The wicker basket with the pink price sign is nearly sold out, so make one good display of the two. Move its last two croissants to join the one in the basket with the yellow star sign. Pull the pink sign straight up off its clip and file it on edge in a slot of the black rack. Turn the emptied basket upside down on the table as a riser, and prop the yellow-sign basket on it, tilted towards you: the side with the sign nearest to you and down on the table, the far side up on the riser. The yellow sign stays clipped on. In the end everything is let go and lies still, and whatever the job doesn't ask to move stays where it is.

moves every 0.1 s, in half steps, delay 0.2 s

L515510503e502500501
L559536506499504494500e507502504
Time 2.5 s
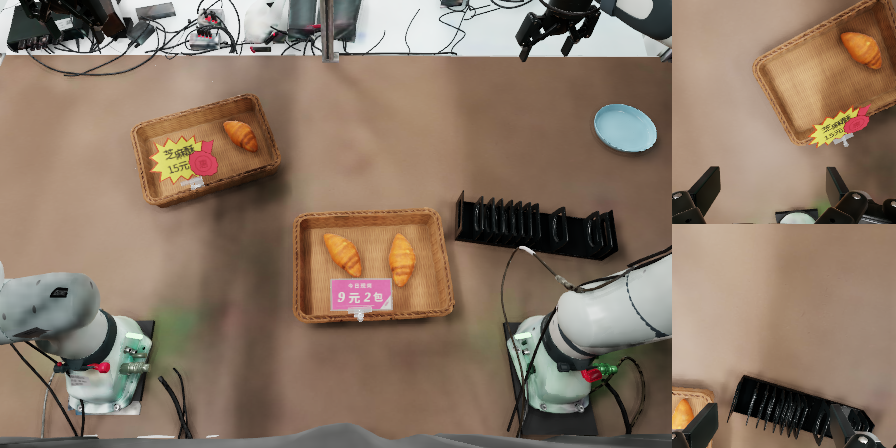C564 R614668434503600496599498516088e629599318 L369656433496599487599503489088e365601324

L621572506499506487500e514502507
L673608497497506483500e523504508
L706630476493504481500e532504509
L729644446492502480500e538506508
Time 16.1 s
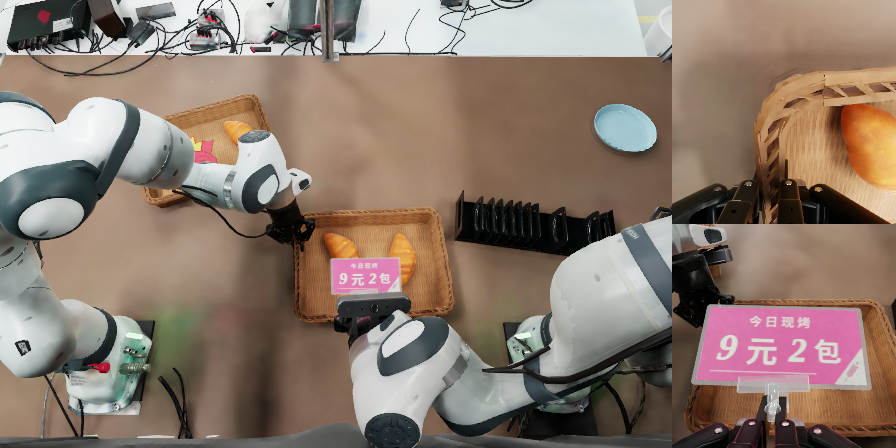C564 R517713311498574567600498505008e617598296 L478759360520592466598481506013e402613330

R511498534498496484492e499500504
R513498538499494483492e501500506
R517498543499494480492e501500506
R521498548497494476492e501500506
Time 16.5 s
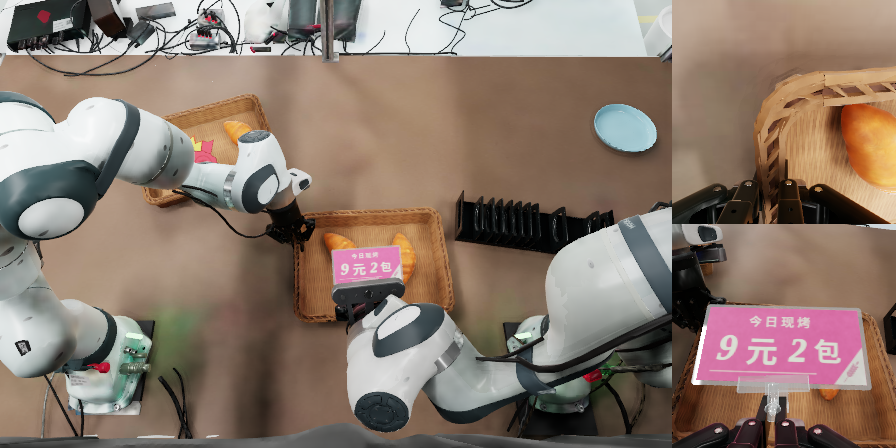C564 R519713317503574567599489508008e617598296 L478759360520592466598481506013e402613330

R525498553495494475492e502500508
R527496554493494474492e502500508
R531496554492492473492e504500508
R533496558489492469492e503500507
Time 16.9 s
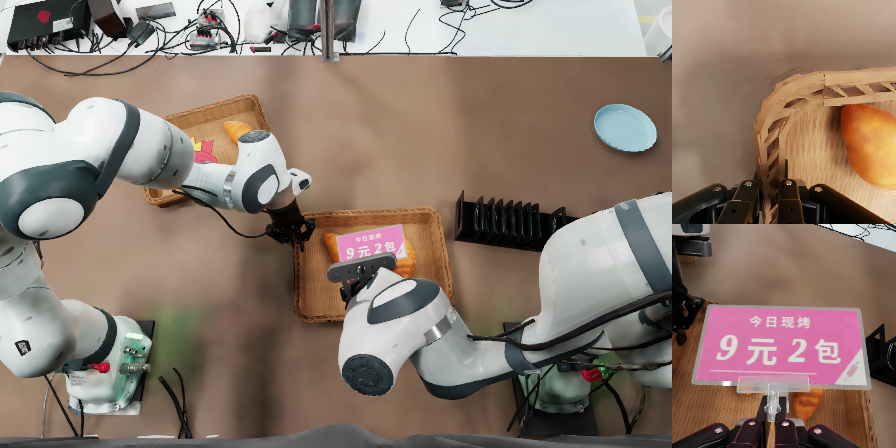C564 R524713328513574566595472513008e616598298 L478759360520592466598481506013e402613330

R537496561489490469492e502500508
R539498557487490469492e502500508
R544498556484490470492e503500509
R549498559481492468492e504500508
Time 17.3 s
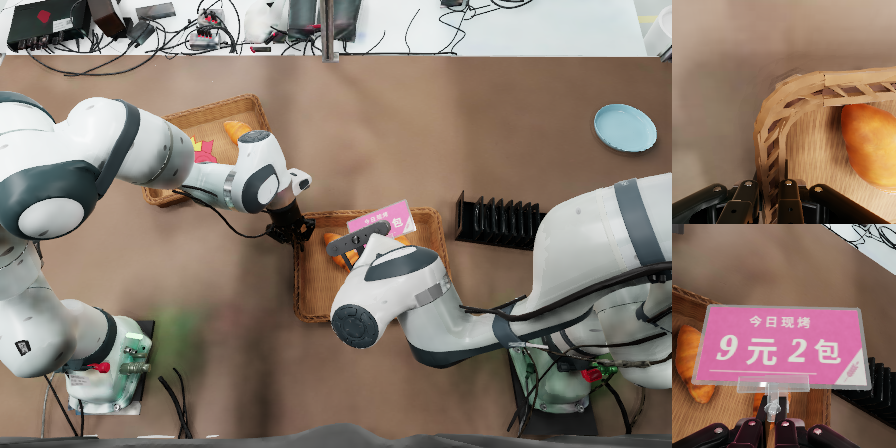C564 R531712341525574562585453522008e617598300 L478759360520592466598481506013e402613330

R550496558480490469492e504500508
R551496553478490468492e503500507
R555496551477488470492e504500508
R556496549474488471492e504500508
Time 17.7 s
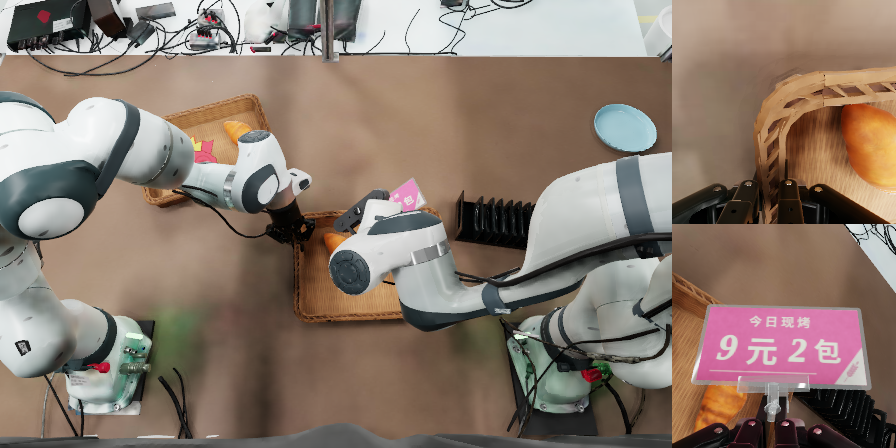C564 R542712353539575554570438535008e617598302 L478759360520592466598481506013e402613330

R558496546472488474492e506500509
R560494543471490476492e507500507
R560494540470490477492e507500507
R561496538467490478492e504500508
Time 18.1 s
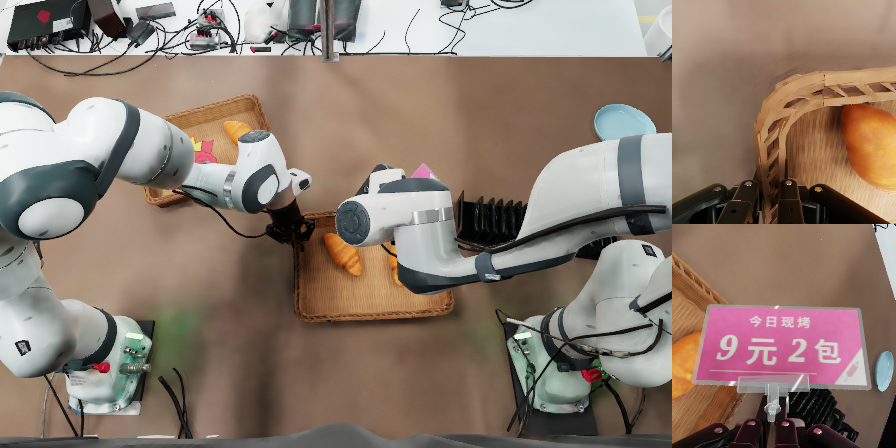C564 R554712364550575544552434553008e618598304 L478759360520592466598481506013e402613330

R562496534466488479492e504500508
R559496530466488482492e506500506
R558496524467490485492e507500504
R559494523465490488492e507500504
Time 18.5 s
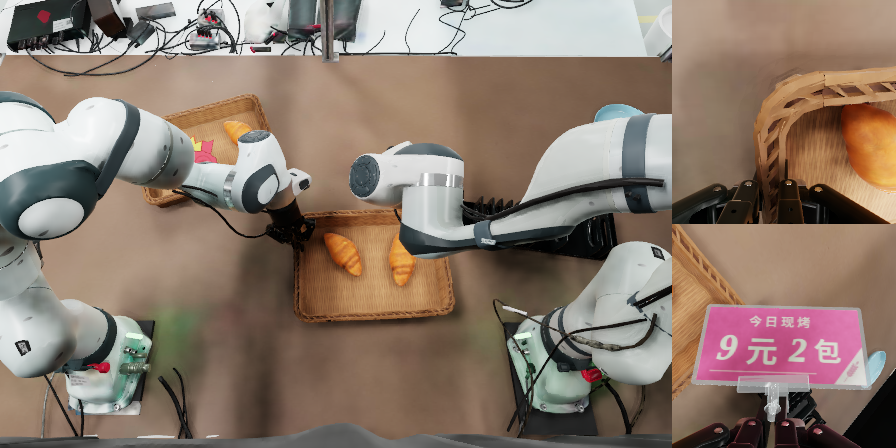C564 R568711372559575530537441572008e620598306 L478759360520592466598481506013e402613330

R556494521466490489492e508500503
R554494517467490492492e508500503
R550496512468490493492e505500503
R548494511470492494492e507500504
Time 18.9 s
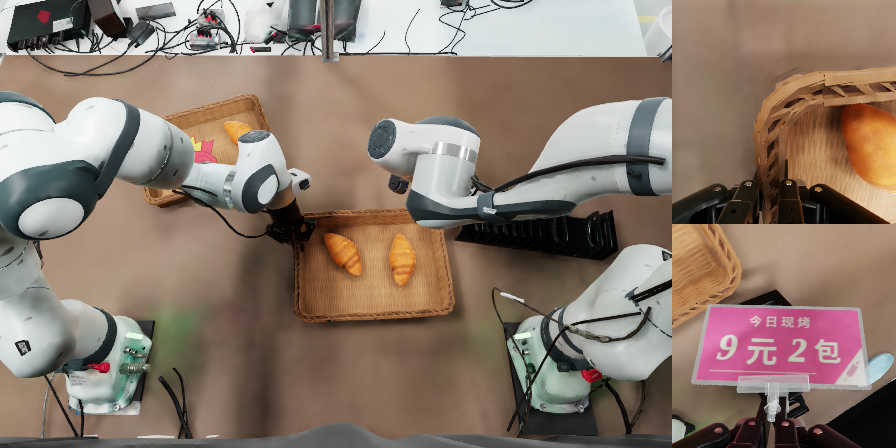C564 R580710377564575516526459587008e621598307 L478759360520592466598481506013e402613330

R547494509472492496492e505500503
R542494506472492498492e506500502
R537496506476494501492e506500502
R534496503477494502492e506500502
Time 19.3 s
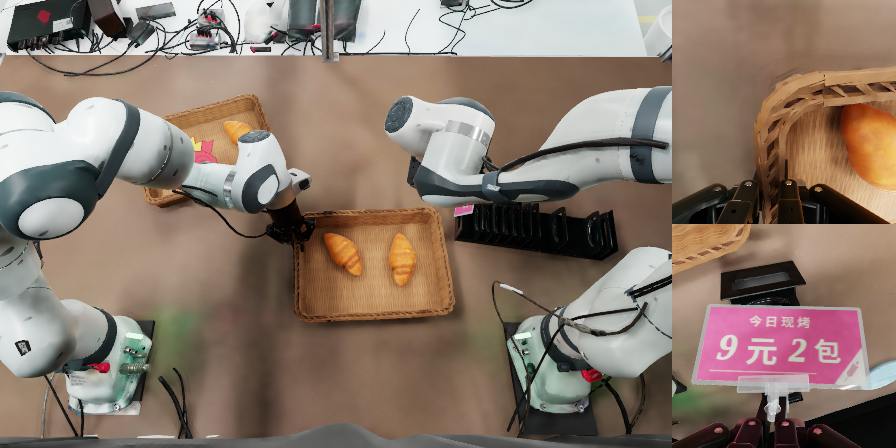C564 R591710379567574505518478596008e622598308 L478759360520592466598481506013e402613330

R528496502480494501492e503500502
R528496502483496501492e503500502
R522496500484496502492e502500501
R514498500487496501492e502500501
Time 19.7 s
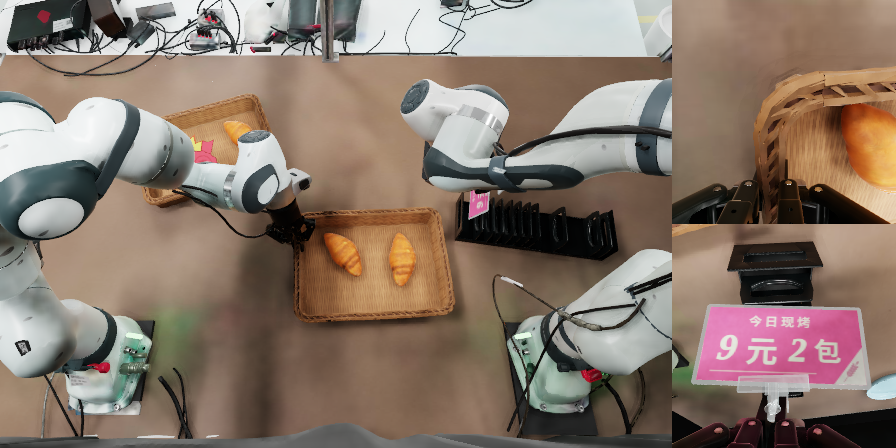C564 R598709380567574496514493599008e623598308 L478759360520592466598481506013e402613330

R510496499492498502492e502500501
R506498499e500500500
Re500500500
hold
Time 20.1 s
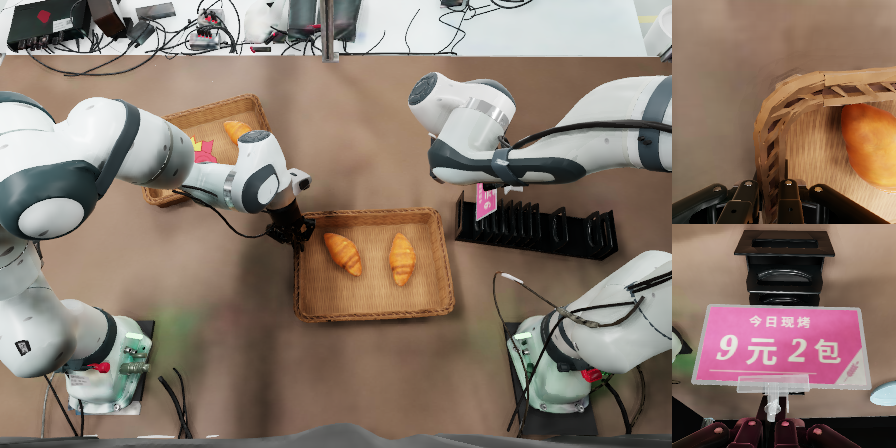C564 R601709380567574492512500599008e623598309 L478759360520592466598481506013e402613330

hold
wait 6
R517522497497500491492
R534544496496500481492
R540562498498500477492
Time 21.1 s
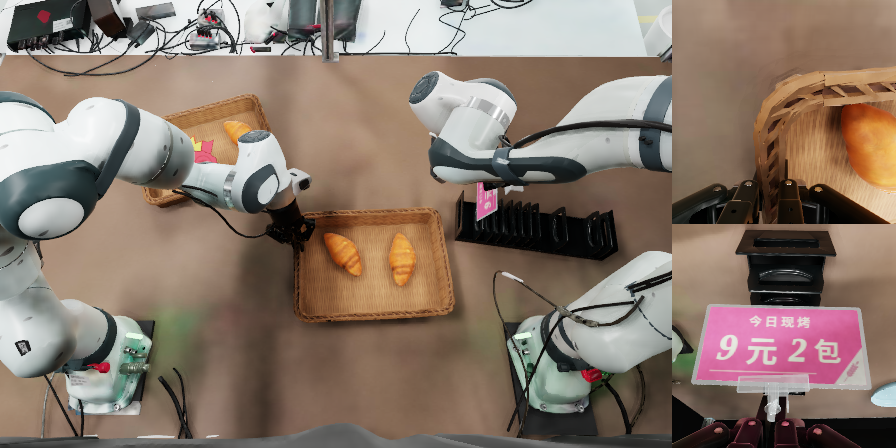C564 R602709380567574491512501599008e623598310 L478759360520592466598481506013e402613330

R535562502499500480492
R523548501501500488492
R511542502
R501538503
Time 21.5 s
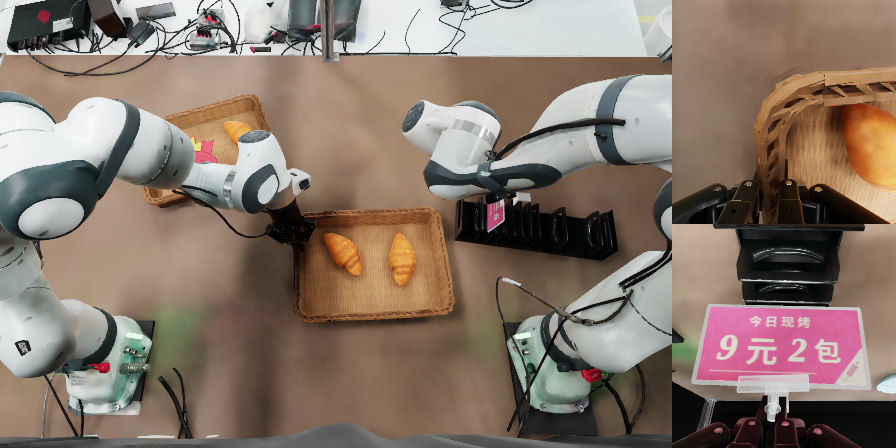C564 R609720379577563489512502599008e617600317 L478759360520592466598481506013e402613330

R502538504
R501542506
R501542503
R501538503
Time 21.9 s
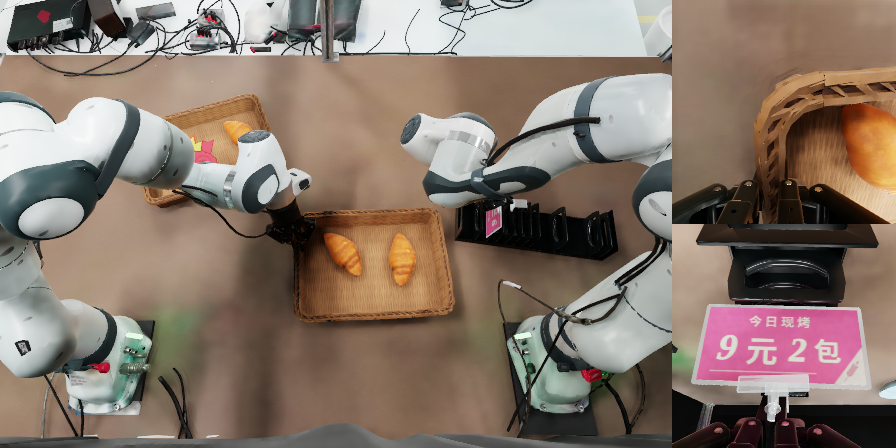C564 R610728379577563490512501599008e613602321 L478759360520592466598481506013e402613330

R501538503
R501538506
R499534504
R499526504
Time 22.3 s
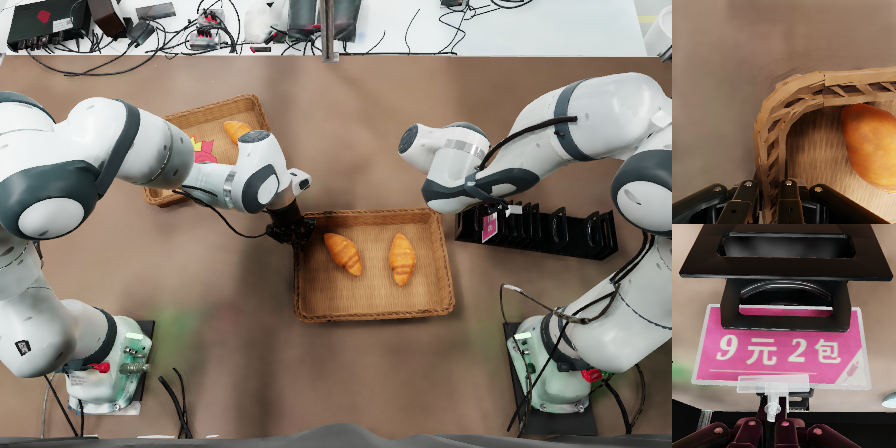C564 R610736378577563490512501599008e610604325 L478759360520592466598481506013e402613330

R501520503
R501514503
R501510503
R499504504500500500522
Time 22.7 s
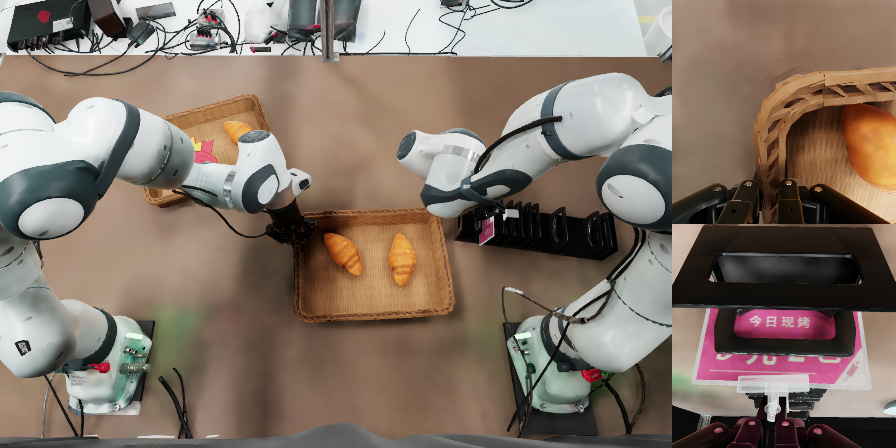C564 R610741378577563490512501599008e608606328 L478759360520592466598481506013e402613330

R499502504500500500522
R501502503501500498521
R501502503499500497513
hold
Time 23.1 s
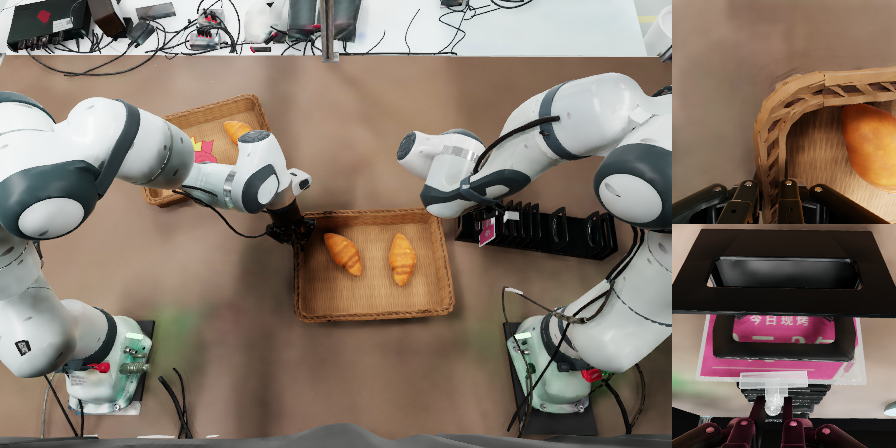C564 R610742379577563490512501599022e607606329 L478759360520592466598481506013e402613330

hold
hold
hold
hold
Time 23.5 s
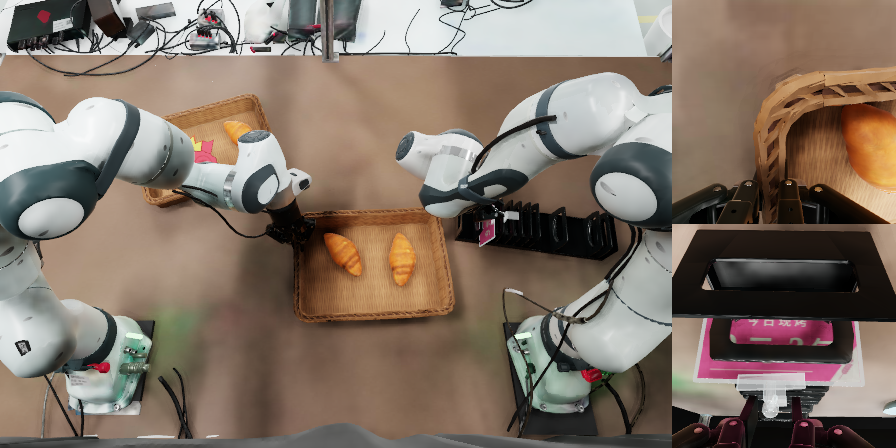C564 R610742379578562489512501599030e607606329 L478759360520592466598481506013e402613330

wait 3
R490472501
R479446503
R466410504502500508515
R464400503502500516515
R468394501502500523512
R468396501501500524500
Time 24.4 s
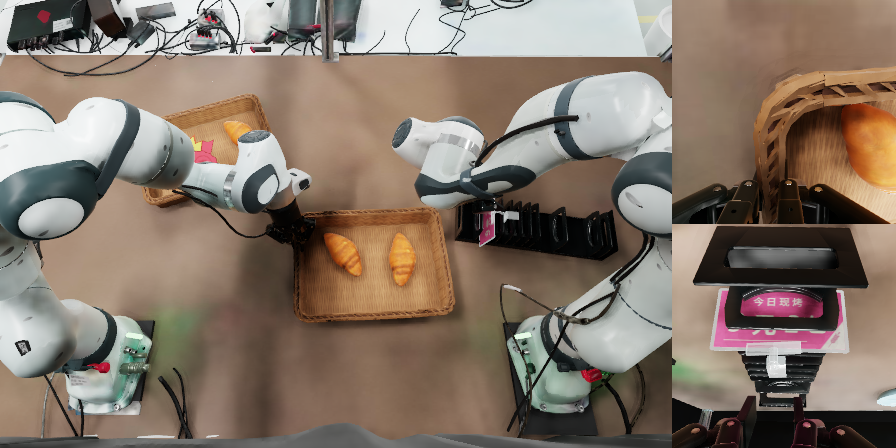C564 R605729380576565490512501599038e611603322 L478759360520592466598481506013e402613330

R470408502502500523500
R473418501501502520500
R486460500499502512500
R496490499
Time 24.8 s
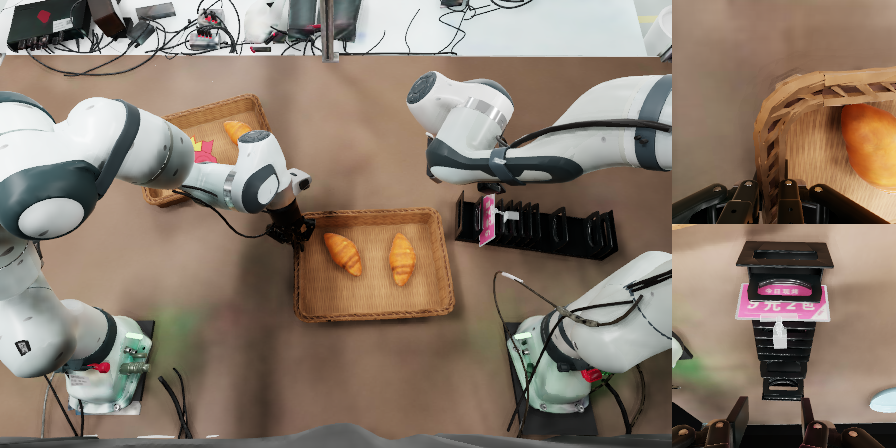C564 R598708381564577492512501599045e623598309 L478759360520592466598481506013e402613330

R500512500
R498506503
hold
hold
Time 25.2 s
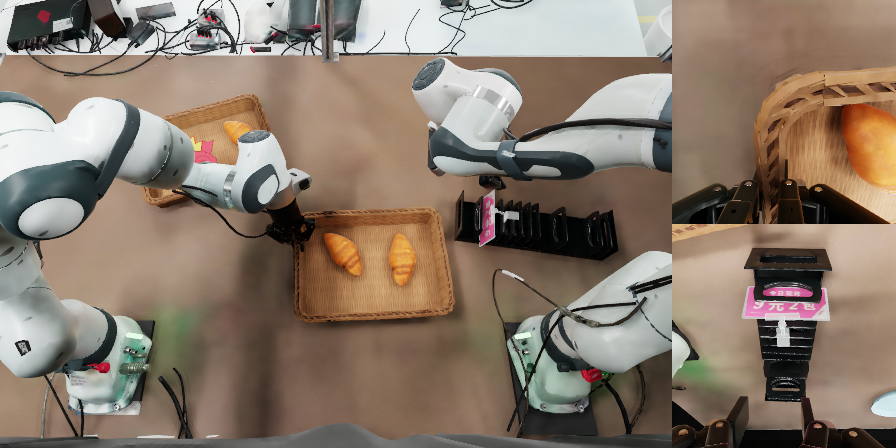C564 R597705381561579491512502599045e625597307 L478759360520592466598481506013e402613330

hold
hold
L500500500500500500529
L500500500500500500529
L500500500500500500529
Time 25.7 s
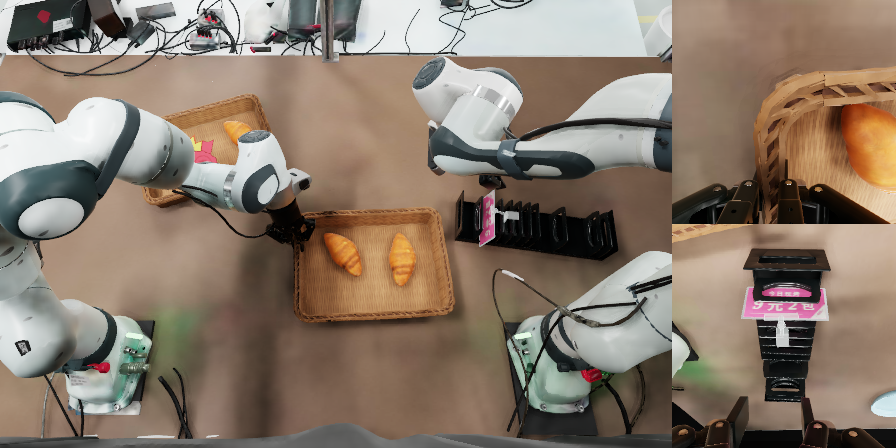C564 R597705381561579491512502599045e625597307 L478759360520592466598481506013e402613330

L502496497500500500521
L504492498500500500512
L499496497
hold
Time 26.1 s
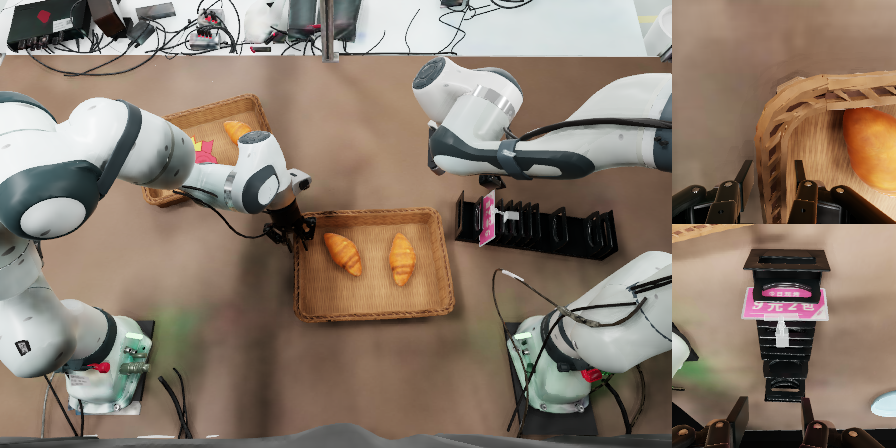C564 R597705381561579491512502599045e625597307 L478760360520592466598481507040e402613330

hold
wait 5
L496476509
L492454516
L487422520500500500540
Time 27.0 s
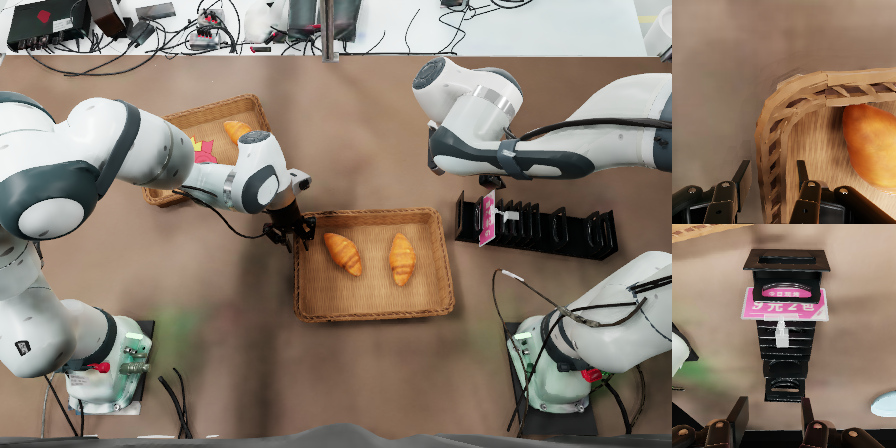C564 R597705381561579491512502599045e625597307 L478759360520592466598481507042e401612329

L487412516500500500540
L497406501500500500540
L507408486500500500536
L512422479500500500527
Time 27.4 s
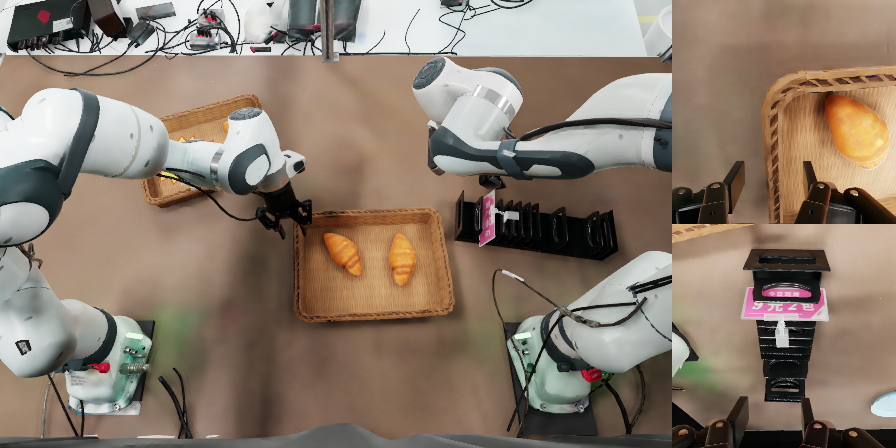C564 R597705381561579491512502599045e625597307 L476743363520592467598481507057e394606324

L512432479500500500518
L505466489500500500510
L503490495
L503508499
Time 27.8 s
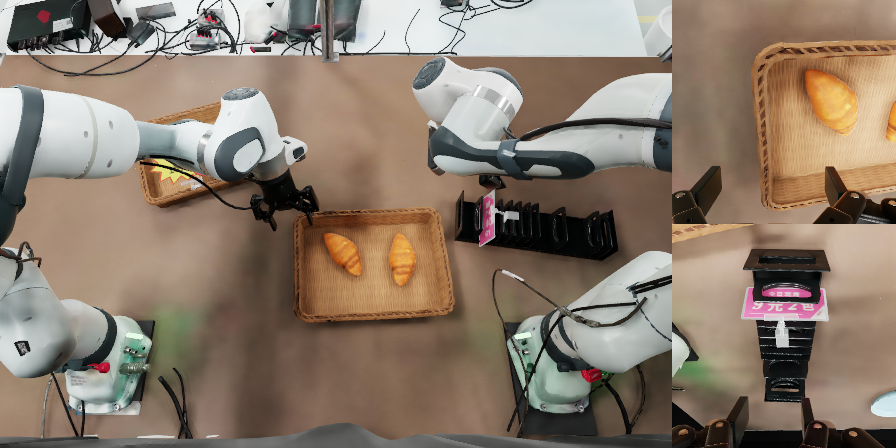C564 R597705381561579491512502599045e625597307 L477727360521592467598481507087e387602317

L504506501
L504500501
hold
hold
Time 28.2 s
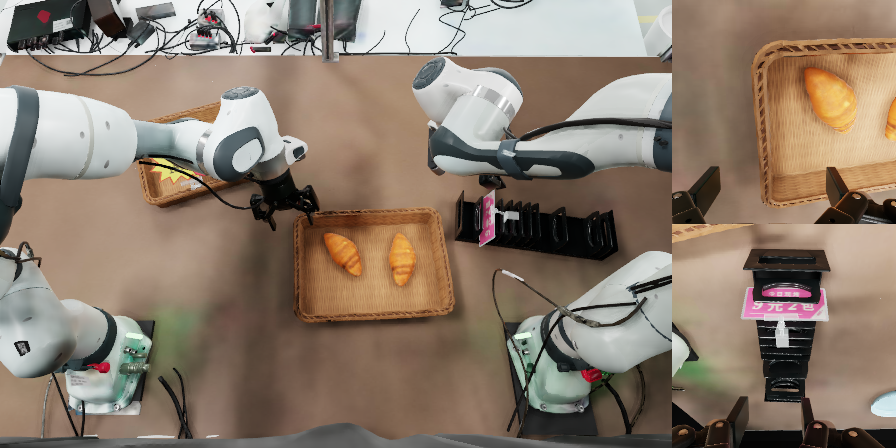C564 R597705381561579491512502599045e625597307 L478727360520592467598481507088e386602316

hold
L503502499500504500500e503502502
L506504502504512498500e507502504
L511508502508524498500e511504505
L515512503512536496500e517506507
L522514500516548494500e522508507
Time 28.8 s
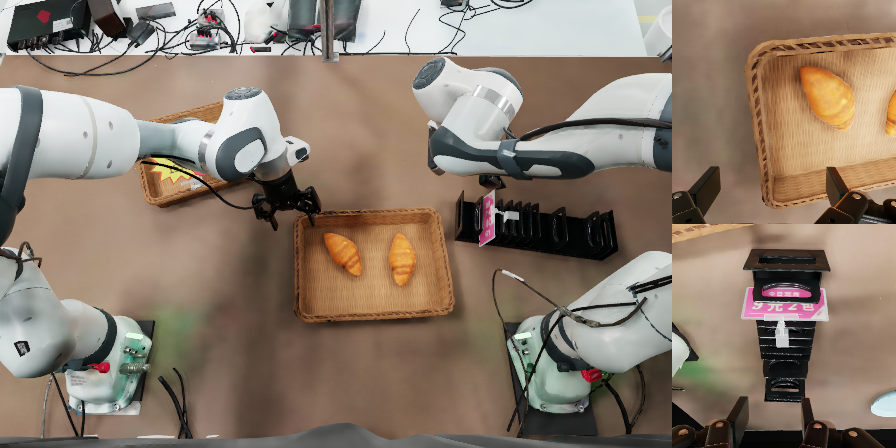C564 R597705381561579491512502599045e625597307 L479727360519592467598479500088e387602317

L525516502519556493500e524510507
L527518503521562494500e527512506
L531520504521566494500e532514507
L534522503521570494500e534516506
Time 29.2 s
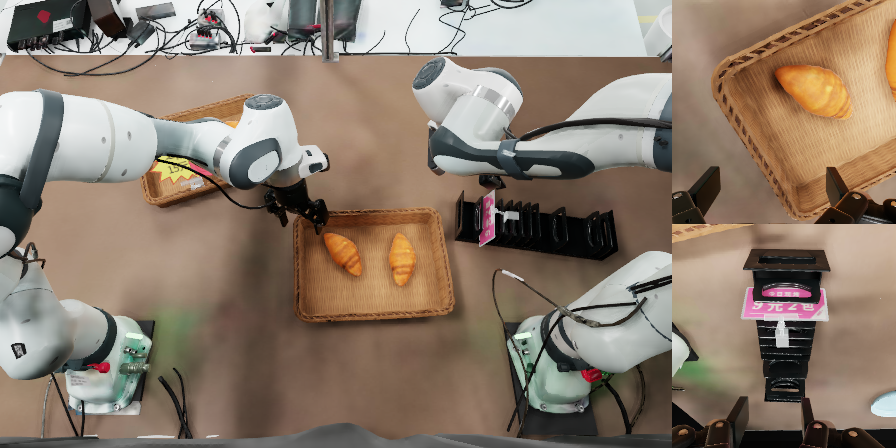C564 R597705381561579491512502599045e625597307 L483730359512595473589477461088e392604318

L537520503521574494500e535516504
L540518501519574496500e535516502
L540518501518572498500e536518500
L539518499517572497500e534518499
